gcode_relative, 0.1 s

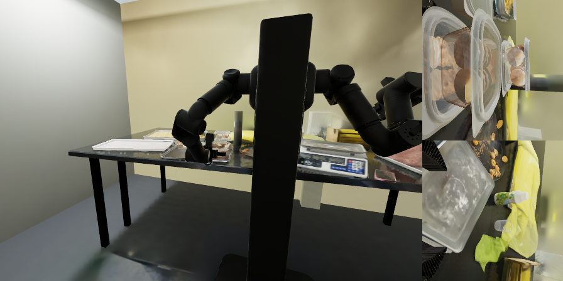R 269 -440 287, 75 33 -57, 38 -92 -3, 105. L 274 381 28, 98 -2 -21, -2 -100 0, 95. Camera -950 10 391, 93 32 -21, 32 -95 1

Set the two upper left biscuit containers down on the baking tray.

T2 G91 G1 X0.0 Y0.0 Z0.0 A-0.3 B0.1 C0.0 S105.2
